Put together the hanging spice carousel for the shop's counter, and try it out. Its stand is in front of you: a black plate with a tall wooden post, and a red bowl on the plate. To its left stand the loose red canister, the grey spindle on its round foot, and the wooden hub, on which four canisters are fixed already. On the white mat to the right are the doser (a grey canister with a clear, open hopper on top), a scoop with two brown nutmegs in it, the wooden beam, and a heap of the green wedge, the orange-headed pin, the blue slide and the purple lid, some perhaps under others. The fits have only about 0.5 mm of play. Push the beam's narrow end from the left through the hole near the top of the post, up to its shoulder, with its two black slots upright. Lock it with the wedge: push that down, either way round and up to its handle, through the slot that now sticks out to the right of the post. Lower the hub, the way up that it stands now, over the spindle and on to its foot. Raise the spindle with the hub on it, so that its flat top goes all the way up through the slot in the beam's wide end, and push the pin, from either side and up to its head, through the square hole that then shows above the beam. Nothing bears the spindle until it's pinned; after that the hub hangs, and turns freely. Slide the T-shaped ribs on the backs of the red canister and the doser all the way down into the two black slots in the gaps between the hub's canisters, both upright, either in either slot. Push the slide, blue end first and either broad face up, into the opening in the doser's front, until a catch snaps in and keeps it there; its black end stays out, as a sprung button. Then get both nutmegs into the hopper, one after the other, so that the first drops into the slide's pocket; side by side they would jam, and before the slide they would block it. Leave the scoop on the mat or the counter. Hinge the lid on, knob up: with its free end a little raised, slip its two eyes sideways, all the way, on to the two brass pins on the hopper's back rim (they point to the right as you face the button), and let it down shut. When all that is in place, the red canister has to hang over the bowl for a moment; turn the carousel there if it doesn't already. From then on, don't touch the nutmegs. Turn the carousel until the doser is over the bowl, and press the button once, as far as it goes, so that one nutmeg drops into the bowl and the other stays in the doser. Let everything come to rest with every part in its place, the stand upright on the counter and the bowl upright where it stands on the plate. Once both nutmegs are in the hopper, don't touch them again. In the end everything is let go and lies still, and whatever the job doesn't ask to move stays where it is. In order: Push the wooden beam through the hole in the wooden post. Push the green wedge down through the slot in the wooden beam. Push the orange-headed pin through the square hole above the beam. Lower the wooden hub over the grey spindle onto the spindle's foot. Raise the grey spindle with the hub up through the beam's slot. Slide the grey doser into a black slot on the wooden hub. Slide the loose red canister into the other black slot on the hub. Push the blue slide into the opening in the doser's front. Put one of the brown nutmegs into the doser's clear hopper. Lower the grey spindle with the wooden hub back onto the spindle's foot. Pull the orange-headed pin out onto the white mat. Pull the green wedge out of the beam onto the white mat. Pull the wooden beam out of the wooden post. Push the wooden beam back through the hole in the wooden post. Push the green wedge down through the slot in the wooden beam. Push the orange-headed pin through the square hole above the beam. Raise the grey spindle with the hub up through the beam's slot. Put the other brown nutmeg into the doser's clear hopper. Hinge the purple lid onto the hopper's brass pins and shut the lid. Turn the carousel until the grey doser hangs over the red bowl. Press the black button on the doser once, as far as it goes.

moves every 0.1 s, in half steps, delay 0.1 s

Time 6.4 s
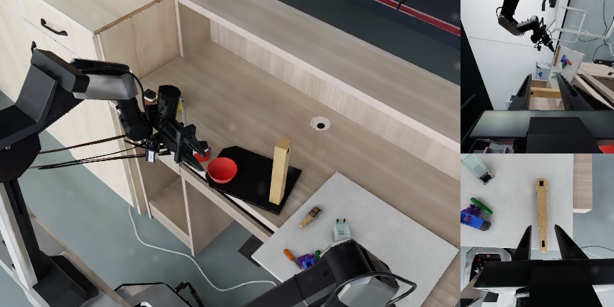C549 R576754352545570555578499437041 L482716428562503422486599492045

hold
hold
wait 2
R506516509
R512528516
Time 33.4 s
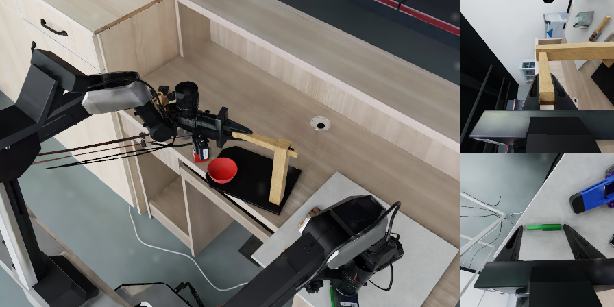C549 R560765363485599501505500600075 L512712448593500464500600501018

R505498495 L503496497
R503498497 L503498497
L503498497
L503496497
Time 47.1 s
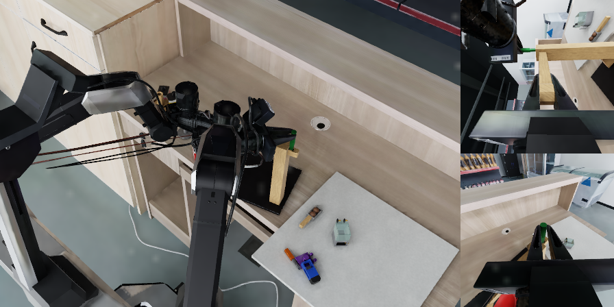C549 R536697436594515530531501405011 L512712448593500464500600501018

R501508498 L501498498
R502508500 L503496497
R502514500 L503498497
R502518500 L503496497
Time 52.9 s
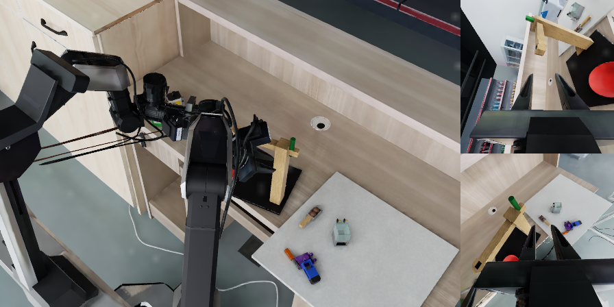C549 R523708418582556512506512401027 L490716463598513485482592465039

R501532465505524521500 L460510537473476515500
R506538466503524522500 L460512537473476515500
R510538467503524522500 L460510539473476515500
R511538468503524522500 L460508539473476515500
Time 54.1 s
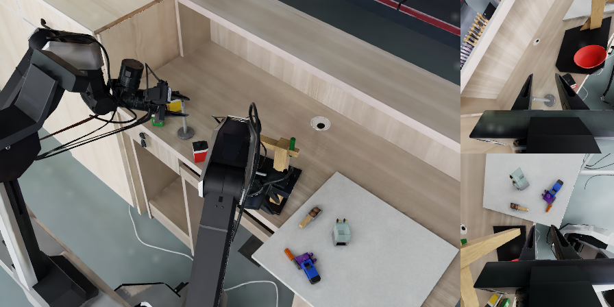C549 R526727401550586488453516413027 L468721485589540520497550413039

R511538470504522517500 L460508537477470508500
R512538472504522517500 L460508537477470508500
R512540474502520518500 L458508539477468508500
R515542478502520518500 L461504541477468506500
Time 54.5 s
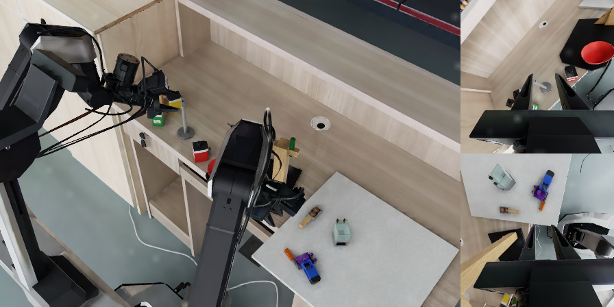C549 R527734396537592486439512421027 L460724492581550531515534407039

R519544485504520516500 L461504541479468505500
R521546486504520516500 L461504541481468505500
R522548488502520516500 L461504541481468505500
R522548488502518516500 L461504541481468505500
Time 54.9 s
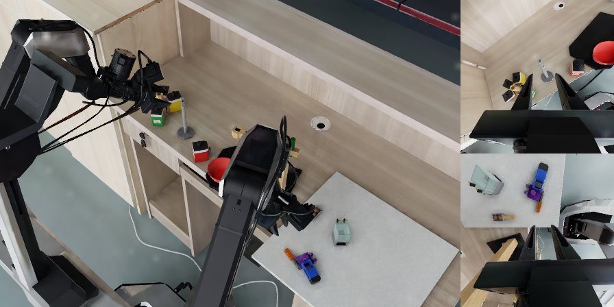C549 R530740395526596486430508429027 L453725498572557538532521408039

R521546493501516514500 L461504543483466504500
R521542495503516512500 L461504543484464504500
R520540497503514512500 L461506541484466502500
R517536496500514510500 L461506541484466502500
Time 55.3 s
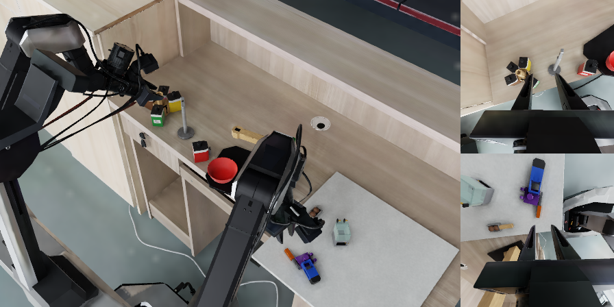C549 R534748394514598486422502438027 L445728507559566546555508417039

R512526497500510506500 L462506538486466503500
R505514497 L469504533488472503500
R501508498 L475504525490478502500
R500504498 L484502518496488501500
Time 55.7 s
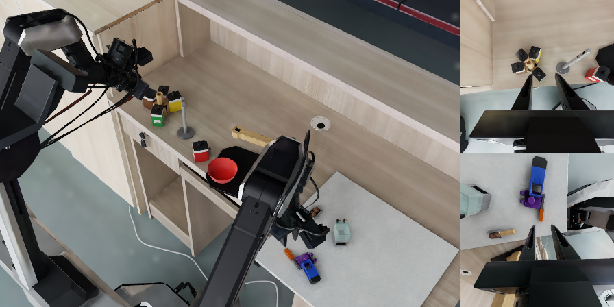C549 R535751394512598486419501441027 L439729512549571550570502428039

R500504498 L487502514496490501500
R500504498 L485502514496488501500
R500504498 L485502516496488501500
R501504498 L487502516496488501500
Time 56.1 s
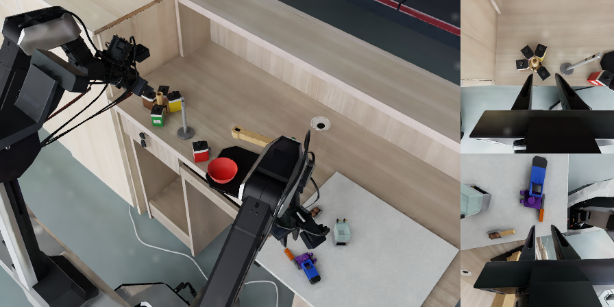C549 R535752394511598486419501441027 L436729515545573552575500434039

L487504514497488503500
L488504511499490502500
R500502500500502502500 L490504509498492500500
L490504509498494500500
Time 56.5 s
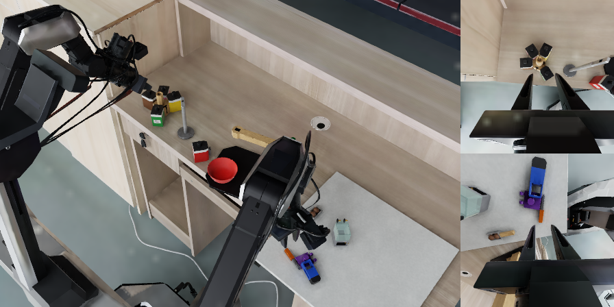C549 R535752394511598486419500441027 L434729517541574553580499440039

L493504506
L497502503
hold
hold
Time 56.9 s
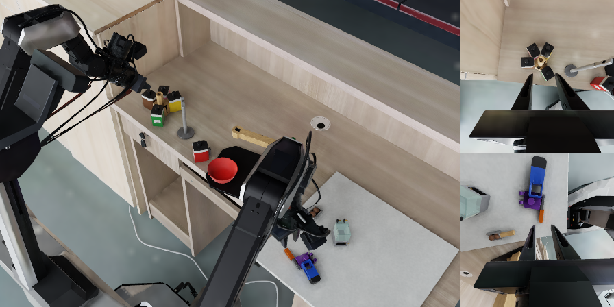C549 R536752394510598486419500442027 L434730517540575553580499441039

hold
R501522496
R502538493
R501544489
R497538486
R498530490
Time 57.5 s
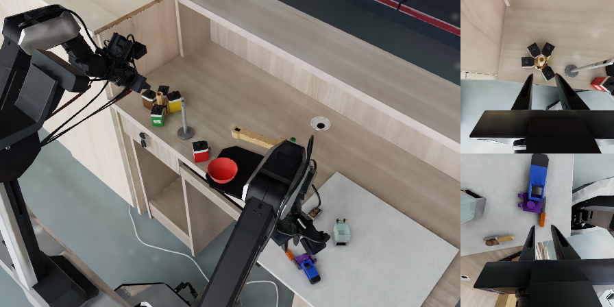C549 R536758393511598486418501442027 L434730517540575553581499441039

R498522492
R499518494
R499518494
R499518496
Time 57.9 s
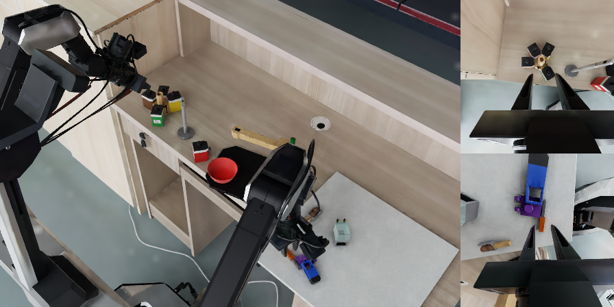C549 R536762393511598486418501442027 L434730517540575553581499441039

R499516494
R499514496
R499514496
R499510496499498502472
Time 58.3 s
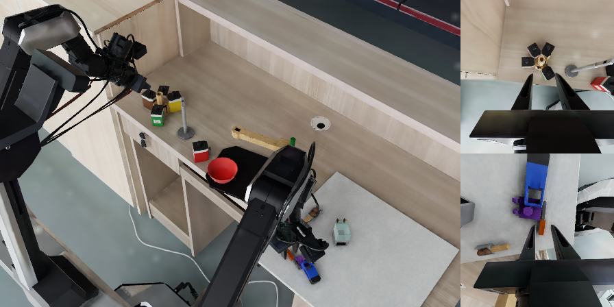C549 R536764392510598486418500442027 L434730517540575553581499441039

R499506496499498502472
R500502498500500500486
R500502500500500500491
R500502498500498500491
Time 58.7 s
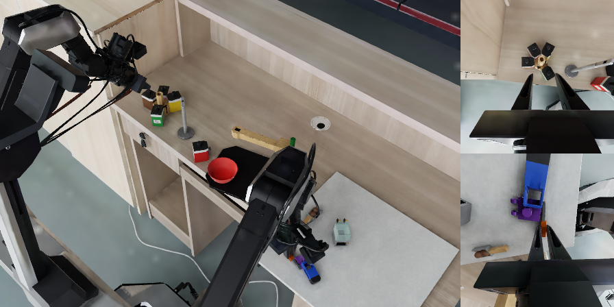C549 R536765392510598486419500442009 L434730517540575553581499441039

R500500498500500500491
hold
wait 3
R500476502
R501454504500498498491
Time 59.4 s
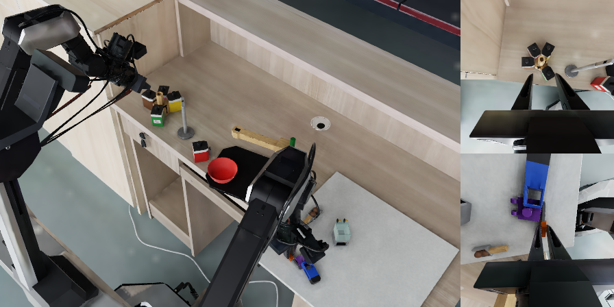C549 R536764391509598485419499442009 L434730517540575553581499441039

R498456509501482498491
R495470514504466499491
R490486511502460500491
R488492509501460498491
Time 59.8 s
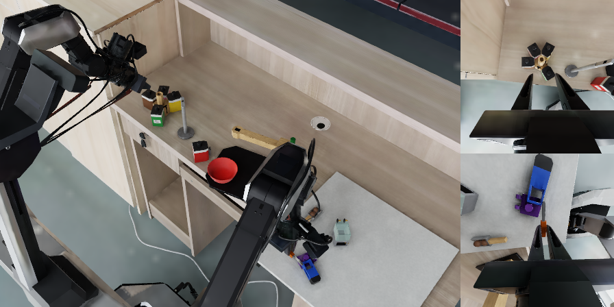C549 R535760391511598486431498428009 L434730517540575553581499441039

R488494511501460498491
R489492513502460500491
R489492513504460499491
R489492513504460499491
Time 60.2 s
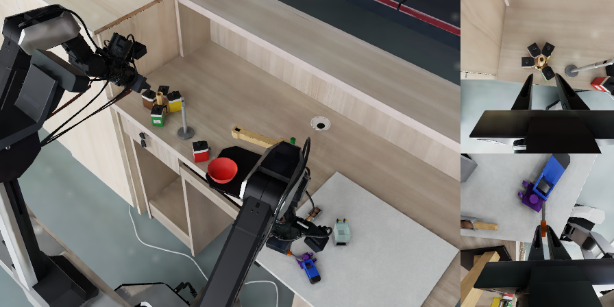C549 R534760393514599490454498411009 L434730517540575553581499441039

R486492512502460500491
R487494514502460500491
R486494512502460500491
R486494512504460499491
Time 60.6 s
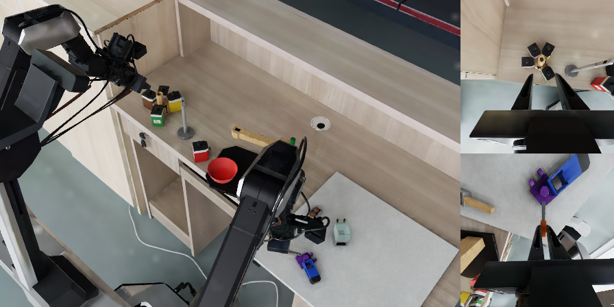C549 R532760393516599494477498403009 L434730517540575553581499441039

R486494512504460499491
R486492512502462500491
R486492512502462500491
R487494514504460499491
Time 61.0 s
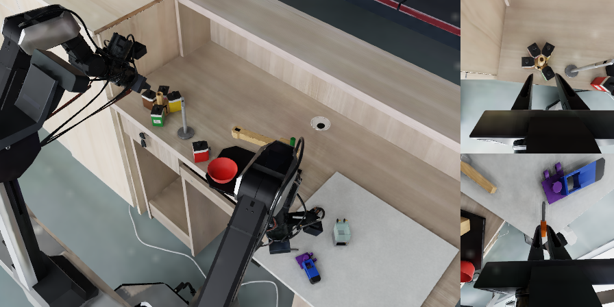C549 R530759394517599499505498400009 L434730517540575553581499441039

R488504511502466500491
R490512509502474500491
R490516509502482501491
R490518502500490502491
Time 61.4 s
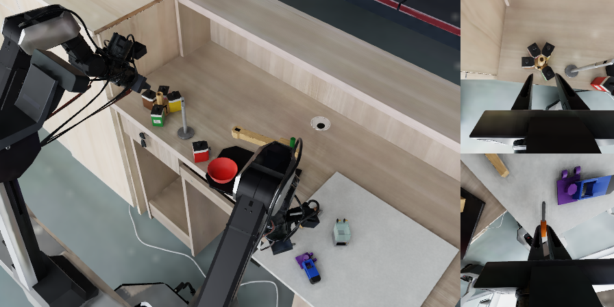C549 R529761396517599504527499404009 L434730517540575553581499441039

R494516501
R497516503
R497512503
R497510503
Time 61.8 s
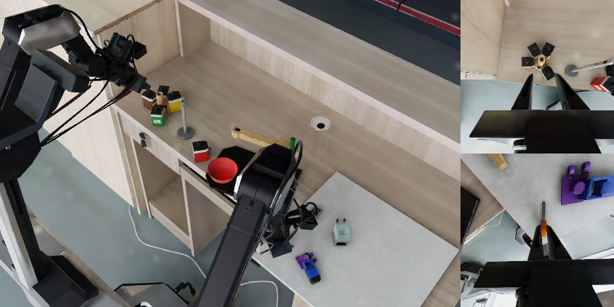C549 R529763395516599504528499404009 L434730517540575553581499441039

R497510503
R497506505500500500515
R497504503500500500515
R499500504500498500512
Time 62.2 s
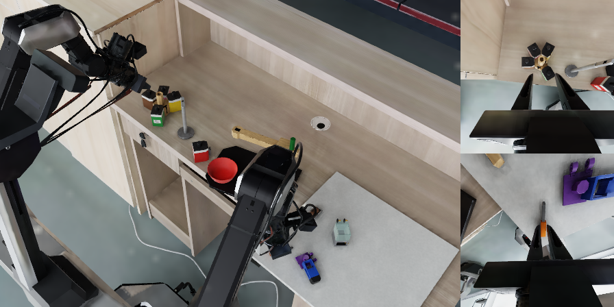C549 R529765395516599504528499404021 L434730517540575553581499441039

R499500504
R500500506
R497500505
R499498504
R499498504
R499498504
R499498504
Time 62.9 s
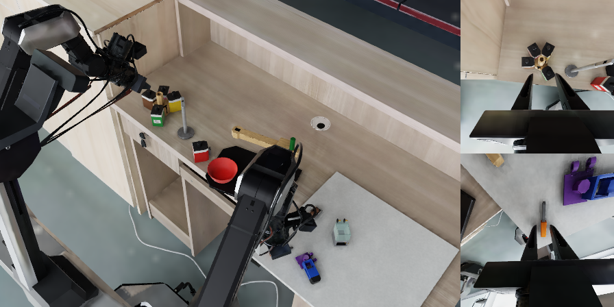C549 R528765396516599504529499404023 L434730517540575553581499441039

hold
hold
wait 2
R496462499502500493500
R491426496503500489500
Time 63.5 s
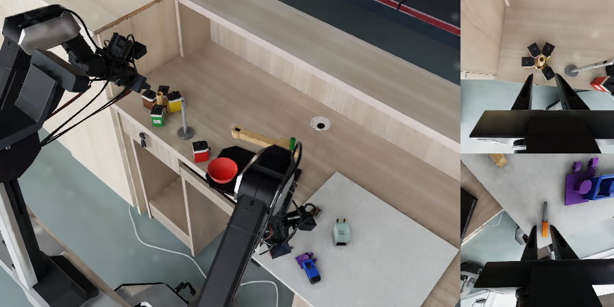C549 R528764396517599504529499404023 L434730517540575553581499441039

R485432498509500477500
R486458501515500467500
R478484495511498468500
R475494490506498474500
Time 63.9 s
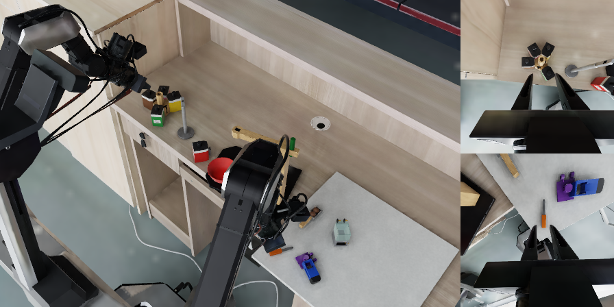C549 R527755396533594510528500404023 L434730517540575553581499441039

R480496493507500478500
R482496492507500480500
R484498492505498478500
R485500491504498483500
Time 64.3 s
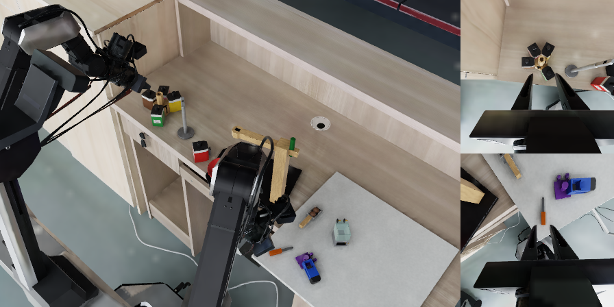C549 R524753395551585515528500404023 L434730517540575553581499441039

R488502493501498489500
R494504491499500494500
R497504495
R499504494
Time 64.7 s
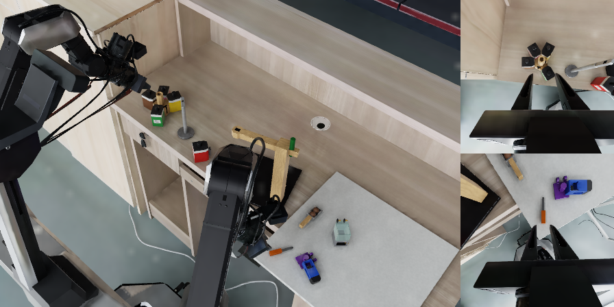C549 R522753395555582516529499404023 L434730517540575553581499441039

R499502494
R499502494
hold
hold
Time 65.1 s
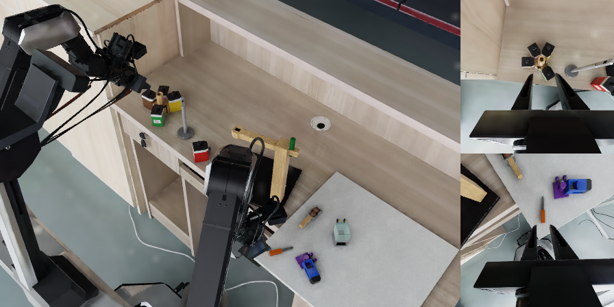C549 R522754394555582516529499404023 L434730517540575553581499441039

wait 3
R515524502 L510526514
R528548505502502500500 L517550529
R531554499 L517558527
R524542496 L517556527499500502500
R516526500 L519550528
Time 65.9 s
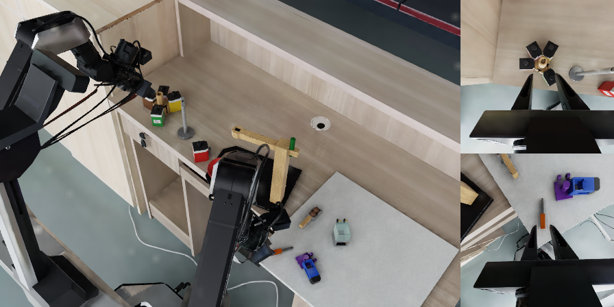C549 R526761394556582515528499404023 L436740522539576552581499441039

R514518505 L521542528
R509512504 L510532516
R507508504 L509526512
R507504504 L510522514
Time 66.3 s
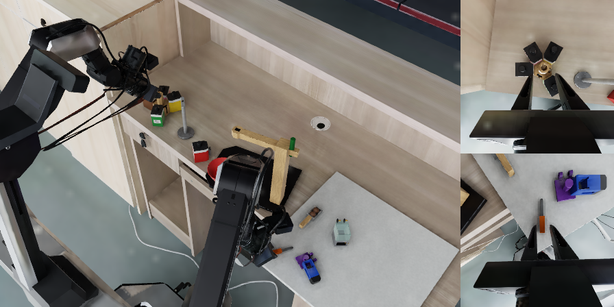C549 R527764394555582515528498404023 L439747525539576552581499441039

R507504504 L510518514
R507502504 L507520511
R507502502 L506516509
R507502502 L505508505
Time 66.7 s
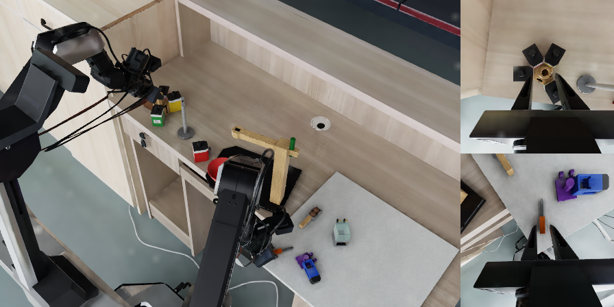C549 R527764395555582515528499404023 L441750528539575553581499441039

R505500503500502500476 L503506505
R505500503500502502476 L505510505
R503500505502500501489 L503508505
R505500503502500500491 L503508503
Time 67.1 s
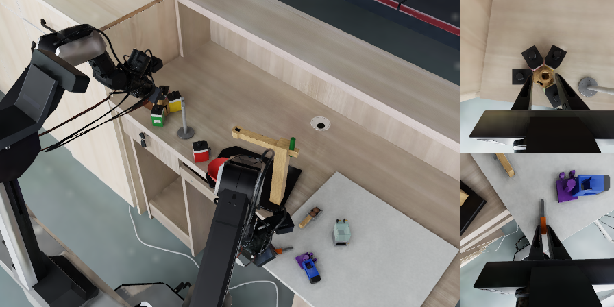C549 R528764395555582515528499404009 L441751529539575553581499441039

R504500499500502500491 L505506505
R502500500500500500491 L503504503500500502461
L500502502500500502461
L502500500500500500475
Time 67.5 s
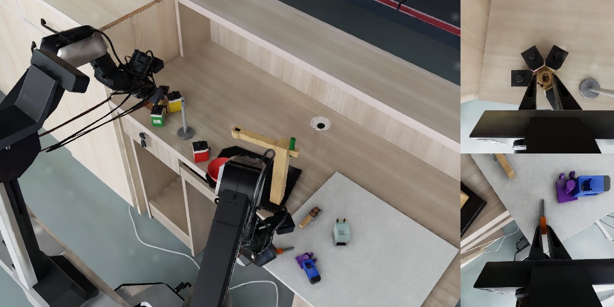C549 R528764395555582515528499404009 L442752529539575553581500442022

L502500500500500500479
L500500500500500500479
L502500500500502500479
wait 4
R492460508500496500491 L500462500
R485420516500490500491 L500424498
R468396545504478499491 L507386496
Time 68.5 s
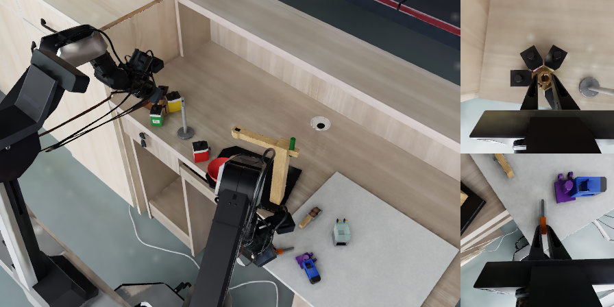C549 R527762394555582514529497404009 L441751528537577551581500442022

R451392566508466498491 L521360501507500494490
R440398573508462500491 L531358492509500494490
R438402573506462500491 L538368478507502494490
R440402573506462500491 L545378464505502495490
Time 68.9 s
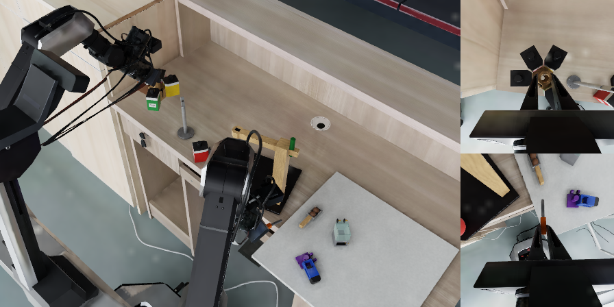C549 R518743405549583527552497415009 L443728525537578551581501441022

R439402571506462500491 L547380464505502495490
R440402566506462500491 L553388456505502495490
R438402567506462500491 L558396451504502493490
R445412559506468500491 L559428448502504493490
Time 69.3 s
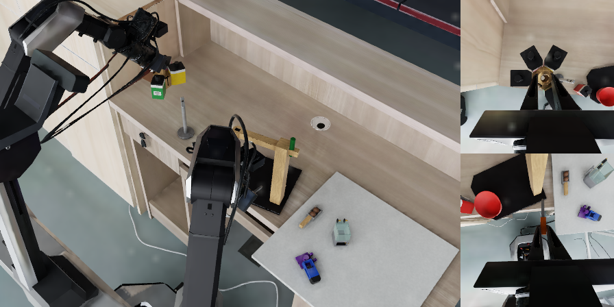C549 R507727417540583539573498431009 L451710517537578551581501441022

R451424553506472500491 L553456450503504495490
R457434544504474501491 L548474453
R461442543504476499491 L538490462
R465448540504478499491 L532496473
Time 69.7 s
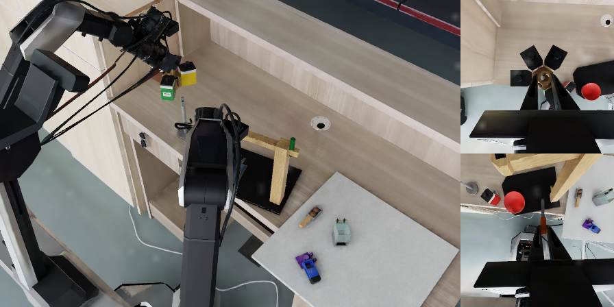C549 R499715426532582547584499445009 L459706508538577551579501439022

R468456535502482501491 L520504483
R474468527500486502491 L515506484
R482478519502490500491 L512500489
R492494516 L511498493
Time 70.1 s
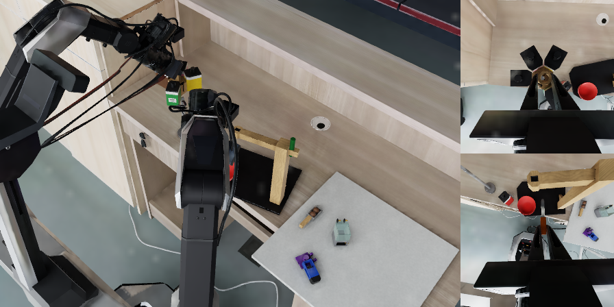C549 R495708431527582551588500453009 L461709506538577551579501439022

R498502517 L507498496
R502504518 L507500496
R504504516 L505500497501500498490
R505504513 L507498496
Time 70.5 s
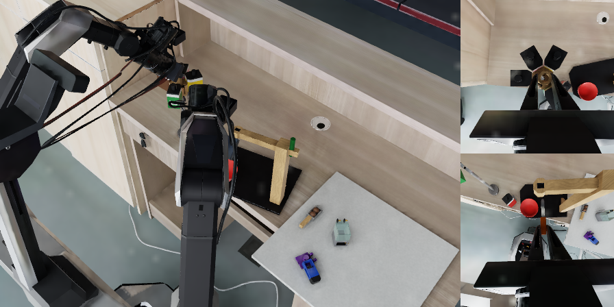C549 R495708435526581552589500455009 L462711505538577551579501439022

R505502513 L507496496
R505502511 L507496496
R505502511498498500491 L507496496
R503504505 L506494499
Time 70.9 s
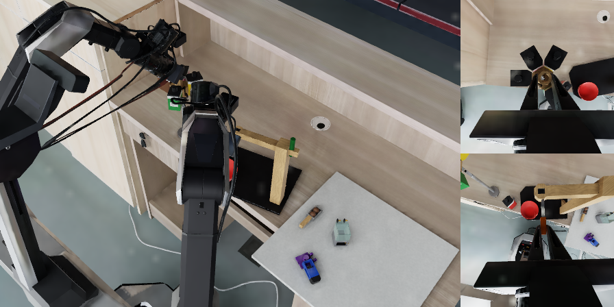C549 R496708437526582552590500456009 L462712505538577551579501439022

R502502501 L506492499
L506488499
L506488499
L504490499
L504490499
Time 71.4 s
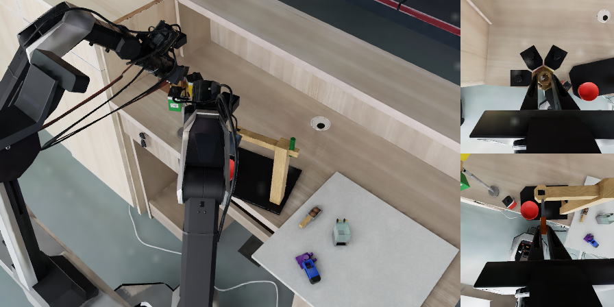C549 R496708437526582551590500456009 L463712505538577551579501439022

L502492500
L502494500
hold
hold
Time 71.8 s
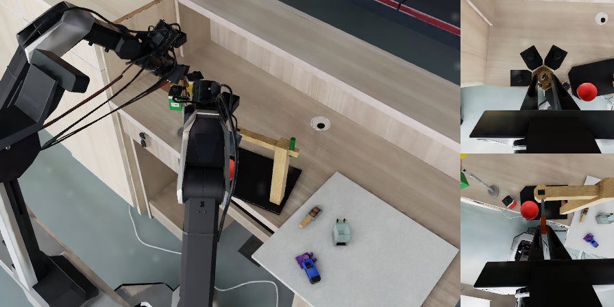C549 R496708437526582551590500456009 L463711504539577551579501439022

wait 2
L502504501500498498490
L504510501499496496490
L502512500
L499516496
L498514499
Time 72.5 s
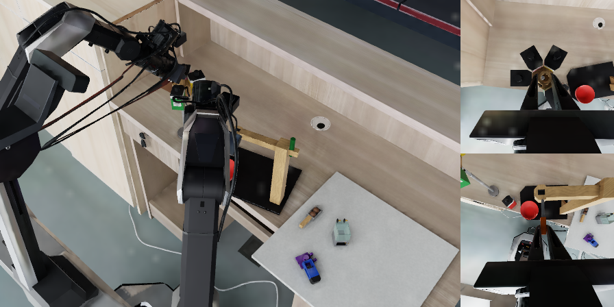C549 R496708437526582551590500456009 L463711505540576552580499440022

L500510498
L500508498
L498508499
L498508499
L498508499
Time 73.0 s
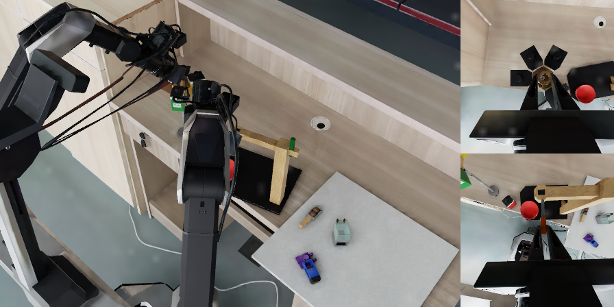C549 R496708437526582551590500456009 L463712504540576552580499440022

L500506500
hold
hold
hold
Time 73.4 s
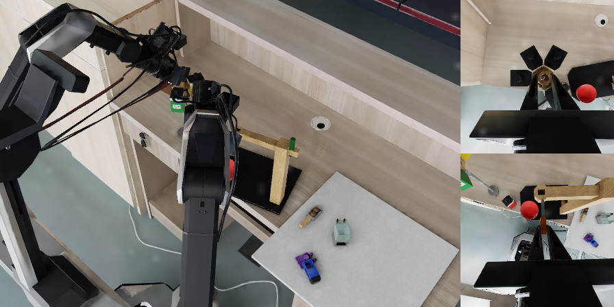C549 R496708437526582551590500456009 L463713504539576552580499440022

hold
L500500502500496500490
L503500503502492500490
L502506501
L501512498
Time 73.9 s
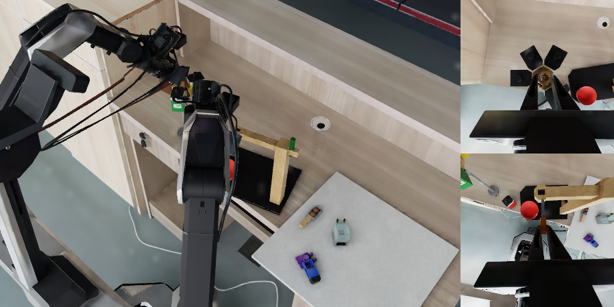C549 R496708437526582551590500456009 L463713505538576553582499443022

L500516498
L497518497
L497522497
L497524497
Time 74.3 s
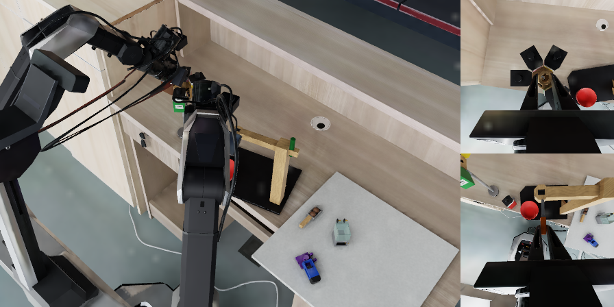C549 R496708437526582551590500456009 L464713505539574555582498443022

L495526495
L493530496495500505490
L493536496495500505490
L500500500500500500490
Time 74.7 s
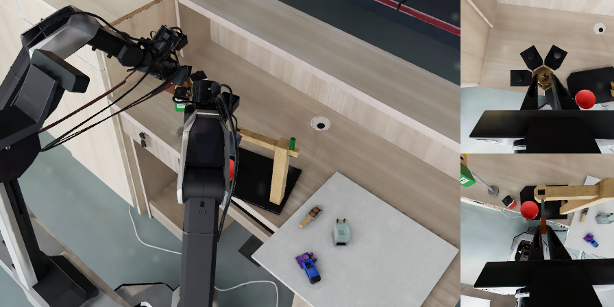C549 R496708437526582551590500456009 L465713506541572556582498443022

L500500500
L498504499
L498510499
L497510497
